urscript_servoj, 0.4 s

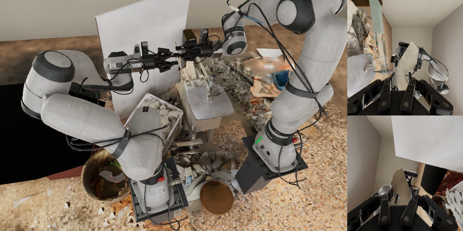R joints 12 12 -1 -136 106 100 -74, 497 33 295, 16 99 0, 23 -4 -97, 56. L joints 70 56 -74 -132 -46 125 42, 465 44 280, -13 -99 1, 0 1 100, 46. Camera -361 316 990, 56 -18 -81, -29 -96 1
servoj([0.2046, 0.2150, -0.0253, -2.3813, 1.8550, 1.7390, -1.2945]) # right
rq_move(94) # right
servoj([1.2295, 0.9732, -1.2872, -2.3053, -0.8029, 2.1761, 0.7278]) # left
rq_move(123) # left

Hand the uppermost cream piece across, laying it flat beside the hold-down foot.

servoj([0.1871, 0.1103, -0.0581, -2.4406, 1.7532, 1.8162, -1.2186]) # right
rq_move(210) # right
servoj([1.2790, 0.9294, -1.2634, -2.2848, -0.7454, 2.1165, 0.6985]) # left
rq_move(122) # left
